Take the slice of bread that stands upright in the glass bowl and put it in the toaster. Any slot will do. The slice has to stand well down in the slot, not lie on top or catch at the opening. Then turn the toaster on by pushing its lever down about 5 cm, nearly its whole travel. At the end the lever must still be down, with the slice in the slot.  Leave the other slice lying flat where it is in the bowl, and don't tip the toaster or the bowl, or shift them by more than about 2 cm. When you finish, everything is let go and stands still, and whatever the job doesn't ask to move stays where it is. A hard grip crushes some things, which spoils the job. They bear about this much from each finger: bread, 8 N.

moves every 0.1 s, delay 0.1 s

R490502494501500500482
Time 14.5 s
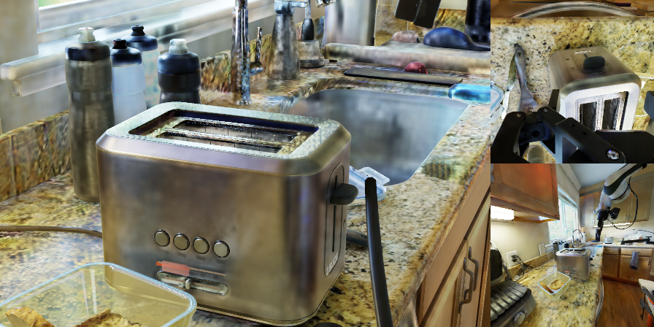C519 R543531450474596487459477411087e631457363

R480503488501501499481
R460507478503502498484
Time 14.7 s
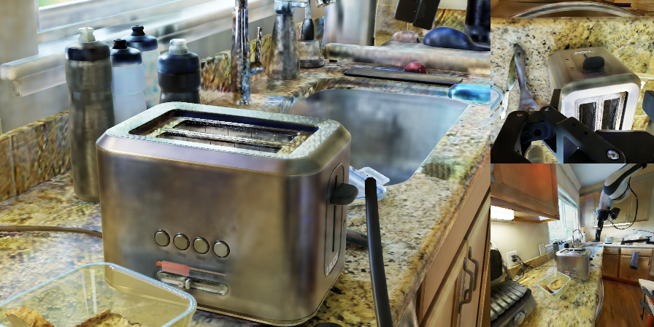C519 R542531450474596487460477411079e631457363

R444510470505503498495
R434514465507504497500
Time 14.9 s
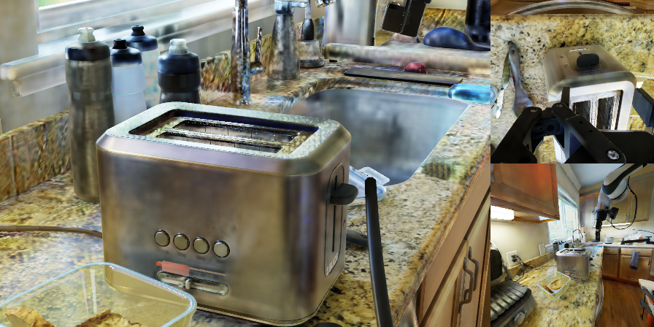C519 R537532446475596489459479411068e630457362

R431516463508505496500
R433518464510505496500
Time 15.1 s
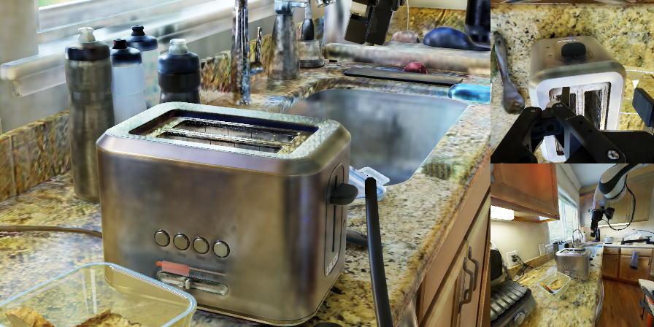C519 R526533440476597492458482411068e628457362

R435519467511506495500
R436521468511506495500
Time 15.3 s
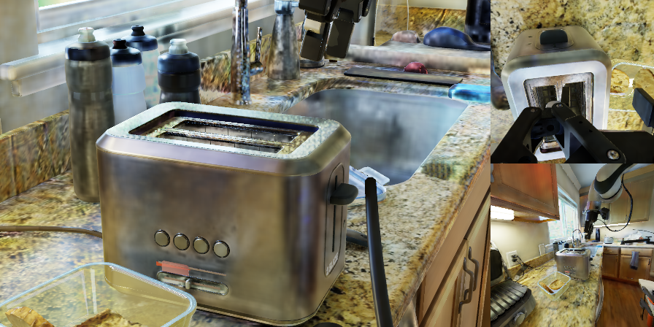C519 R516536433478597496456487411068e624456362

R435522469511506494500
R434523470512506494500
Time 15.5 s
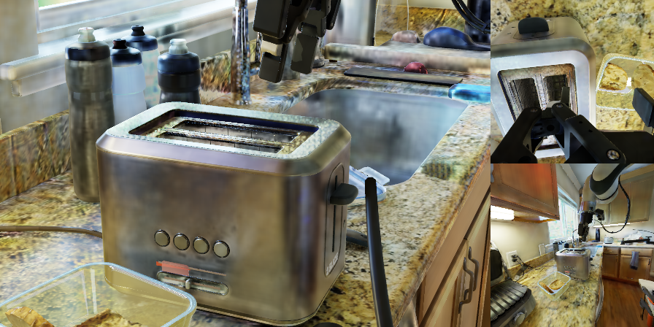C519 R506539426480598502454493412068e620456363

R431522472512507494500
R429524472512507495500
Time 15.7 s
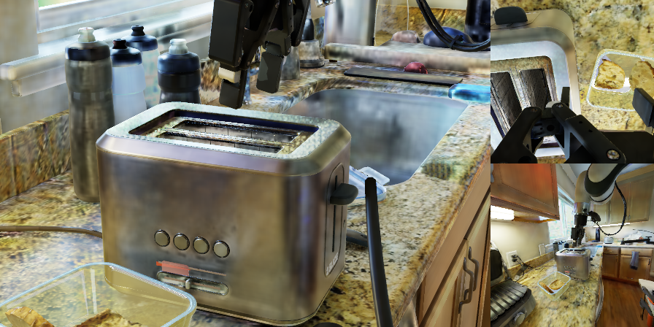C519 R498543420484598508452499412068e614456364

R428525473511506495500
R428529474510506496500
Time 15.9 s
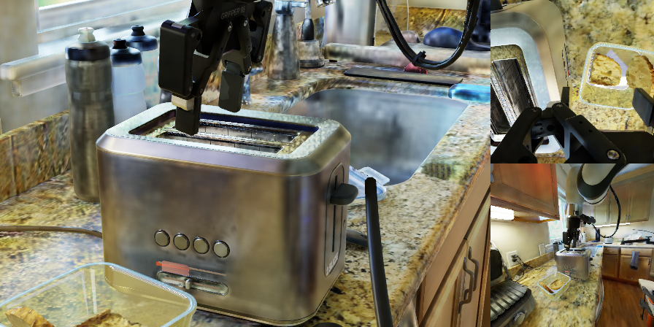C519 R488547414487598514449506414068e607456365

R427532474510506496500
R428538476509505497500
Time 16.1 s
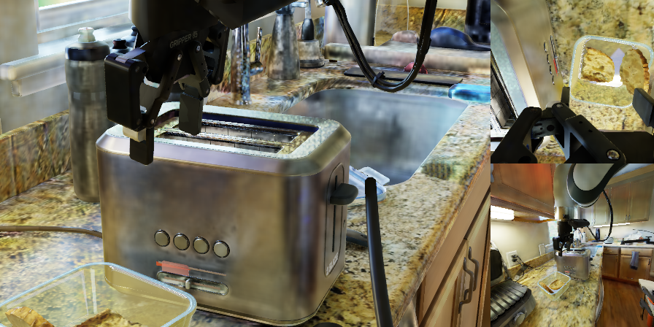C519 R479551409490598520448511416068e598458367

R430542476508505497500
R440546482506504497500
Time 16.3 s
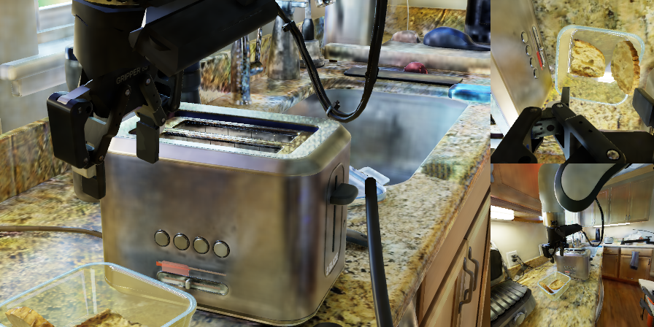C519 R470557404491597524447516417068e589460369

R449548487504504498500
R465540496503503498500
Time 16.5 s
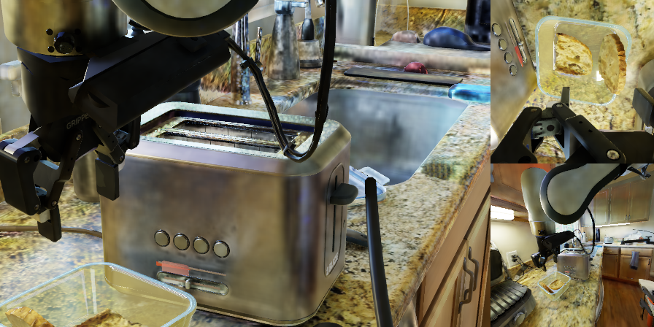C519 R462565399493596526446518418068e580464371

R477532503502502500500
R485516506
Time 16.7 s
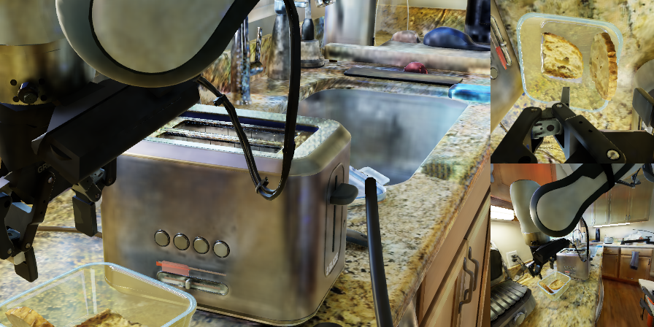C519 R458572398495596527445520419068e574468372

R489505506
R492497506
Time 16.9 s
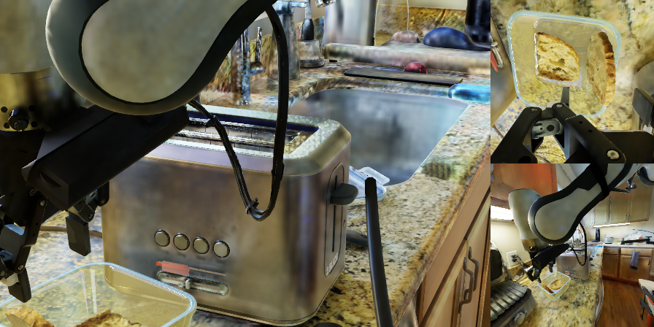C519 R457576398495596527445520419068e571469373

R493495505
R494495505
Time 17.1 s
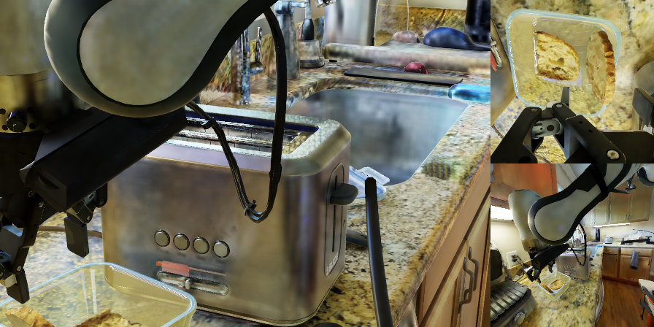C519 R456576398495596527445520419068e571469373

R495496505
R496498504
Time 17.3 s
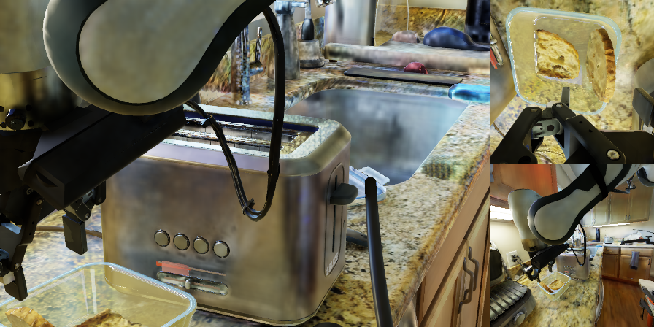C519 R456575398494596527445520419068e571469373

R497499503
R498500501
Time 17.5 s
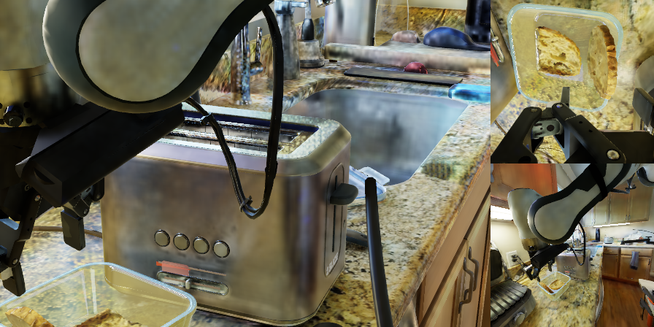C519 R455575399494596528444520419068e571469373

R498501500
R499501499
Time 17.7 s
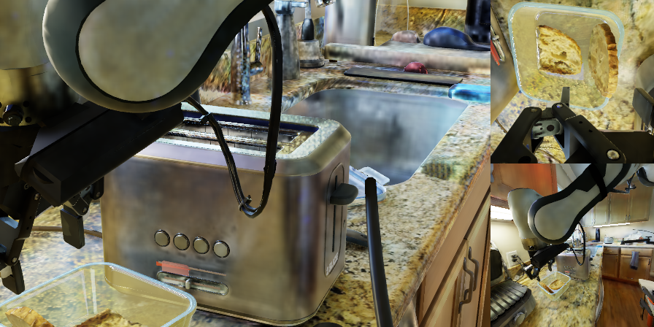C519 R455574399494596528444520420068e571469373

hold
hold
